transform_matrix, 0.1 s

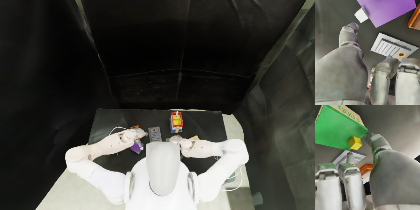R 343 -77 67, -6 25 -97, -97 -24 0, 39, tips -48 -73 200, -46 -121 200, -22 -78 97, -3 -80 91, 16 -85 80. L 375 140 118, -8 0 -100, 93 -35 -8, 87, tips -58 49 197, -57 151 197, -25 78 97, -3 80 93, 15 86 83. Camera -113 10 1352, 56 0 -83, 0 -100 -1
right matrix: 0.229 -0.972 -0.062 0.343 -0.938 -0.237 0.252 -0.077 -0.260 0.001 -0.966 0.067; gripper: 0.039; thumb: -0.048 -0.073 0.200; index: -0.046 -0.121 0.200; middle: -0.022 -0.078 0.097; ring: -0.003 -0.080 0.091; little: 0.016 -0.085 0.080
left matrix: 0.353 0.932 -0.082 0.375 0.935 -0.354 -0.003 0.140 -0.032 -0.076 -0.997 0.118; gripper: 0.087; thumb: -0.058 0.049 0.197; index: -0.057 0.151 0.197; middle: -0.025 0.078 0.097; ring: -0.003 0.080 0.093; little: 0.015 0.086 0.083

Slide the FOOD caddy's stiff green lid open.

right matrix: 0.233 -0.971 -0.062 0.343 -0.937 -0.241 0.252 -0.077 -0.259 -0.001 -0.966 0.063
left matrix: 0.353 0.932 -0.083 0.375 0.935 -0.355 -0.002 0.140 -0.031 -0.077 -0.997 0.118; gripper: 0.089
